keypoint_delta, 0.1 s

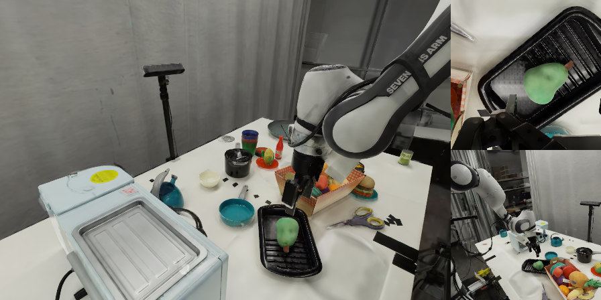R 199 418 488, 0 100 0, -68 0 -73, 88. Camera 561, 1 47 88, 100 -2 0

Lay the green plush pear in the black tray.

R497500503502500500501500500
